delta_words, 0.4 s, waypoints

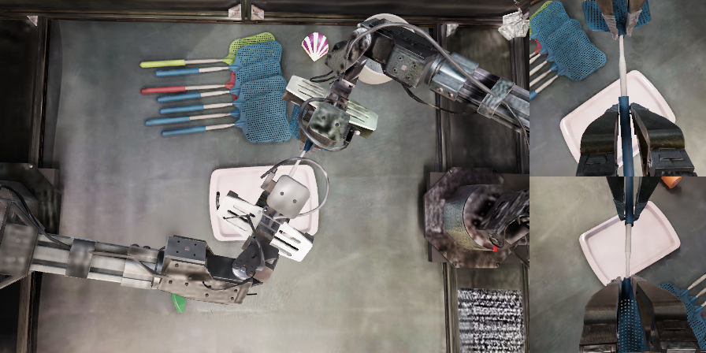R 101 692 119, -27 78 -56, -90 -1 43, 8. L 51 703 34, 33 77 55, 86 -1 -50, 11. Camera 854, 4 99 10, 100 -4 0

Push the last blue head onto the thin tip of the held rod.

R left 4 near 4 tipaway 10 ccw 1 tipright 5 close 8 L left 1 near 1 tipaway 8 tipright 4 close 11
